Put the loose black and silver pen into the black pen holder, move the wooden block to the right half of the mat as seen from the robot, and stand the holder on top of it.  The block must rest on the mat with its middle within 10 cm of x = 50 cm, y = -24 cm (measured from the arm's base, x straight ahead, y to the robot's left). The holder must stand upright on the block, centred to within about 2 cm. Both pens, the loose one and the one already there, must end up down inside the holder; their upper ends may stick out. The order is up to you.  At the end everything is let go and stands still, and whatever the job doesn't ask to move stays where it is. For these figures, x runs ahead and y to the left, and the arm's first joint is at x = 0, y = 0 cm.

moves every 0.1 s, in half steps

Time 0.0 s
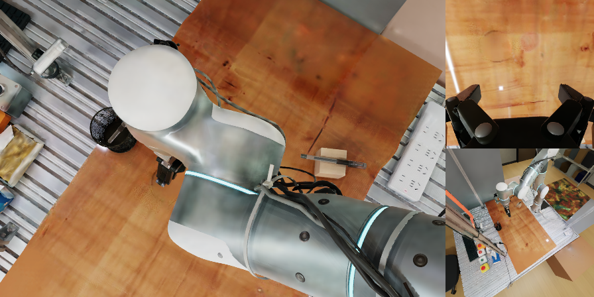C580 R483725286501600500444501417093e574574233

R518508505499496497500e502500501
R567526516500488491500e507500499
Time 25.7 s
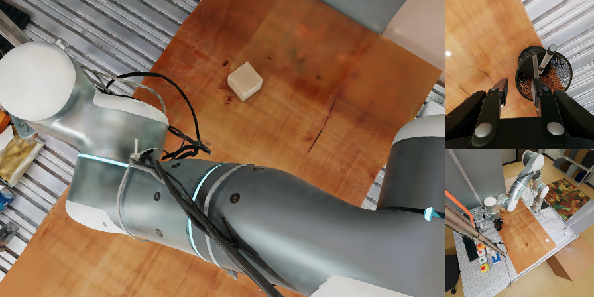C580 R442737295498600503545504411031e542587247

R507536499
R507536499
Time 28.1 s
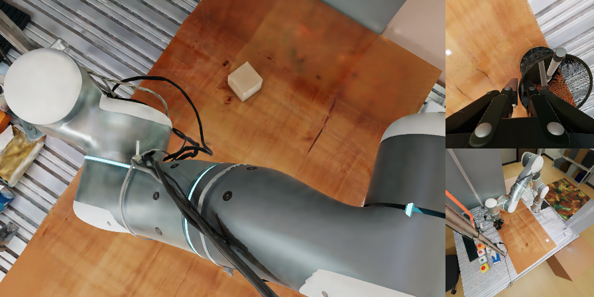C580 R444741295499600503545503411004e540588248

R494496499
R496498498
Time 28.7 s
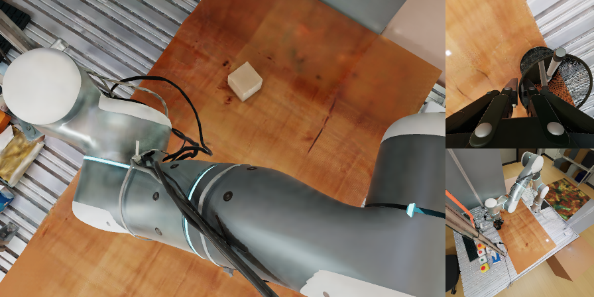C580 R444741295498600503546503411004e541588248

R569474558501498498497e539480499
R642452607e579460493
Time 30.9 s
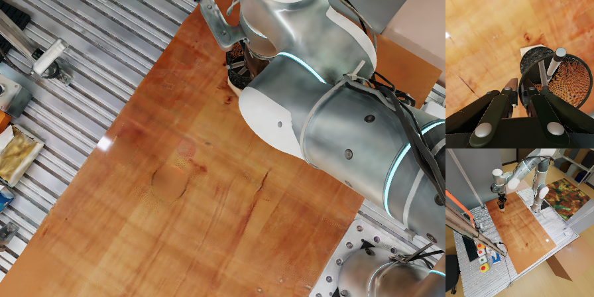C580 R518726327499600503546504411004e578574237

R502522496
R502516496
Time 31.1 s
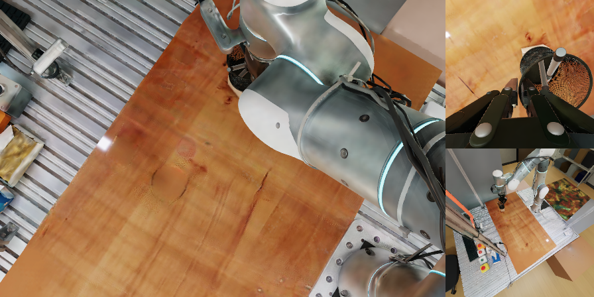C580 R518728327499600503546503411004e577574238

R500514500
R501512498
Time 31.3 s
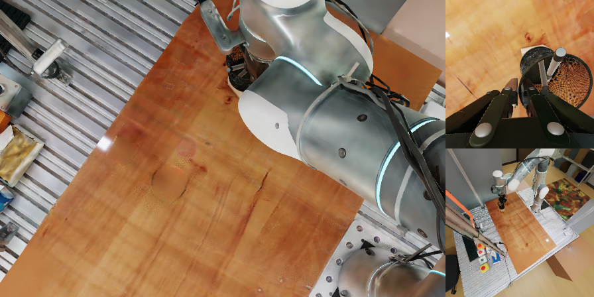C580 R518729327499600503546503411004e577574238

R501510498
R501506498500500500523
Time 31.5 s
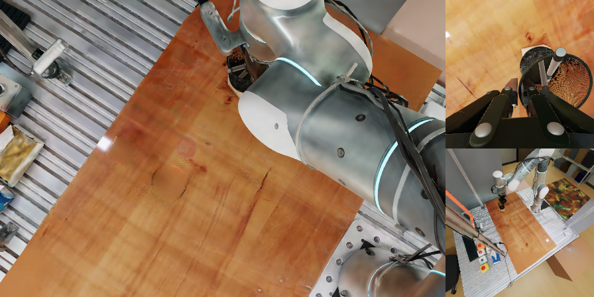C580 R518730327499600503546503411004e576574238

R500502500500500500523
R500502500499500502523
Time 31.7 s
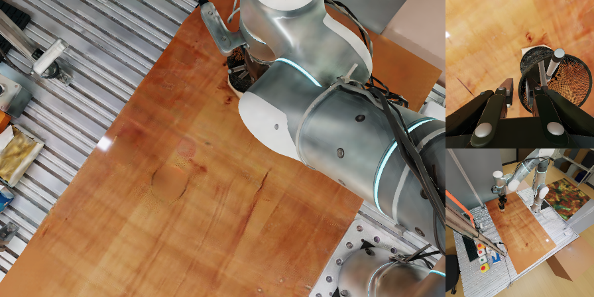C580 R519730327499600503546503411021e576574238

R498500499499500502510
R500488500
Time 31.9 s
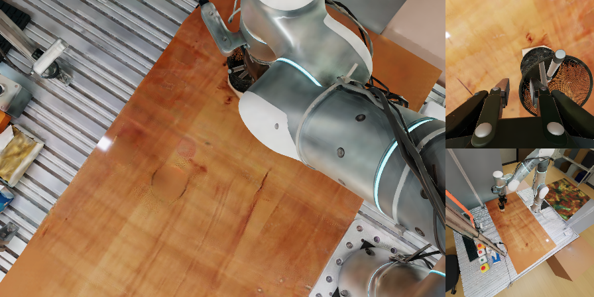C580 R519730326499600502546503411026e576574238

R500476500
R495466504
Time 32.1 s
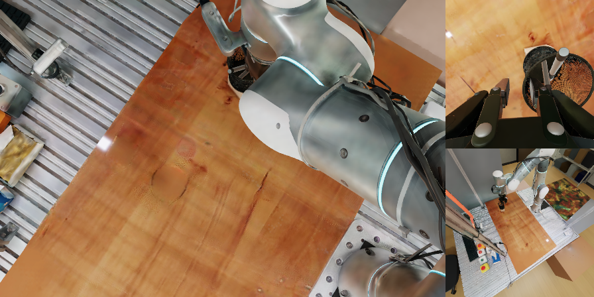C580 R519728326499600502546502411026e577574237

R493462508
R494462506
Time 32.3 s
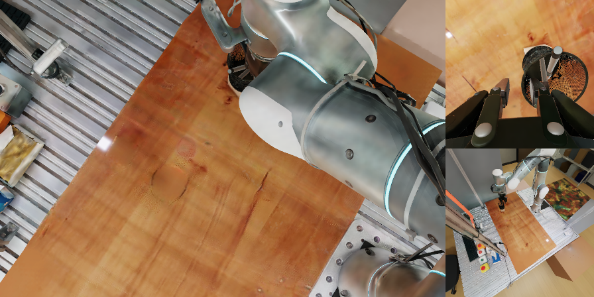C580 R519725326499600502546502411026e579574236

R494462506
R494474506
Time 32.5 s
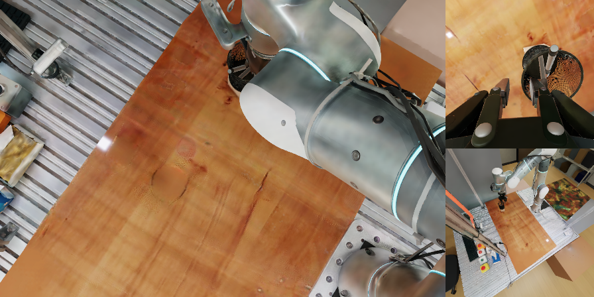C580 R519723326499600502546502411026e580573235

R494486506
R498494504
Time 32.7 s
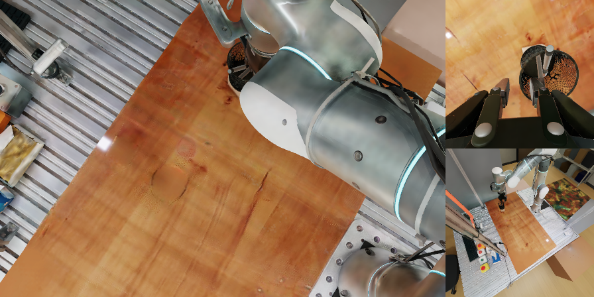C580 R519722326499600502546503411026e581573235

R499496502
hold
hold
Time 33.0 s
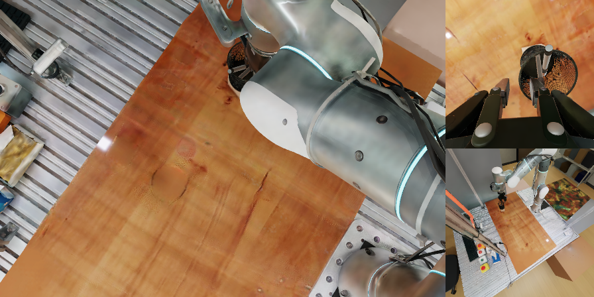C580 R518721327499600503546503411026e581573234

hold
R497464501e514498487
R497398501e541494463
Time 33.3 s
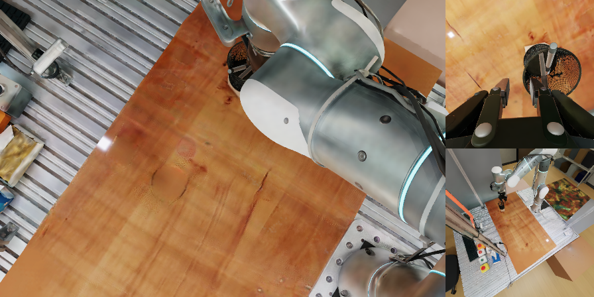C580 R520718325501600500546500411026e582573233

R491368509e549494456
R481404517506500506500e532496470
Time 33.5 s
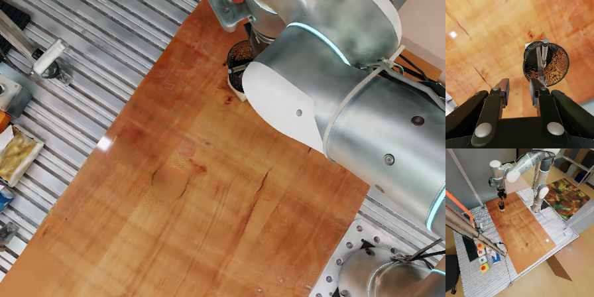C580 R519706326499600502546502411026e586572229

R487462511
hold
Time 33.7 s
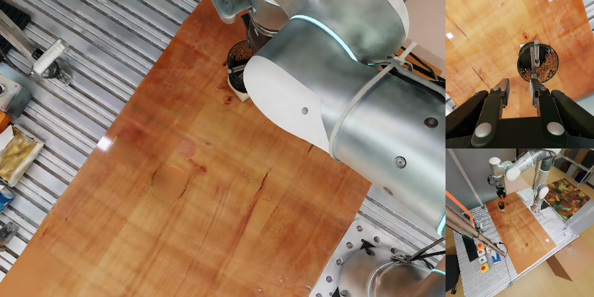C580 R518703327498600503546503411026e588572228

R499502497
R499504497
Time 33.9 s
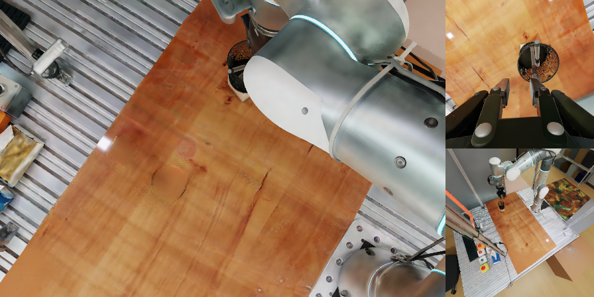C580 R519703327498600503546503411026e588572228

R499504497
hold
